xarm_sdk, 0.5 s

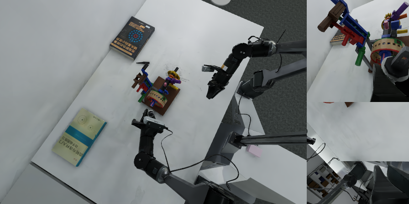R 198 -80 183, -3 70 -72, -53 -62 -58, 16. L 406 130 179, 42 -81 -40, -87 -23 -44, 23. Camera 321 237 876, 13 -22 -97, -87 -49 0
right.set_servo_cartesian([198.3, -79.6, 183.1, -140.8, 22.6, -23.0])
right.set_gripper_position(145)
left.set_servo_cartesian([406.0, 130.2, 178.6, -132.6, -53.6, -116.3])
left.set_gripper_position(207)

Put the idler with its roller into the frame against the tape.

right.set_servo_cartesian([200.9, -80.8, 180.4, -141.3, 21.7, -23.7])
right.set_gripper_position(155)
left.set_servo_cartesian([311.9, 24.6, 180.6, -112.7, -38.8, -155.4])
left.set_gripper_position(105)
